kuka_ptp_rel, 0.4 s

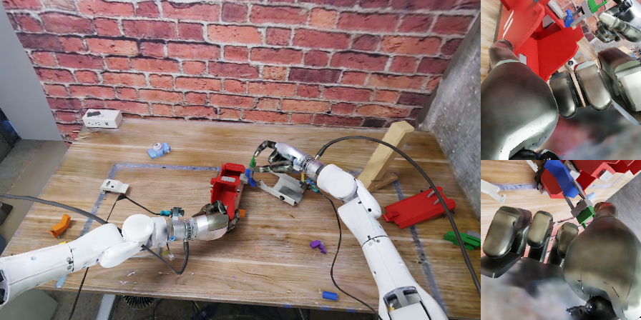R joints -25 -23 -25 -66 -9 10 27, 689 -35 160, 2 88 -47, -100 2 -1, 44, tips -4 -134 248, -1 -187 249, 12 -136 156, 36 -137 150, 50 -146 133. L joints 12 59 84 -98 132 10 17, 578 70 70, 96 -13 -25, -14 -99 1, 73, tips -50 131 231, -50 219 227, -16 150 130, 6 152 125, 21 163 111. Camera 35 -25 880, 68 4 -74, 7 -100 0

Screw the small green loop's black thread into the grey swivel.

R: PTP_REL {A1 0.25, A2 0.91, A3 -0.63, A4 0.94, A5 -0.58, A6 0.07, A7 -0.90}
R: GRIP(34.1)
R: SET_thumb({thumb_x 0.8, thumb_y -1.9, thumb_z -0.4})
L: GRIP(30.3)
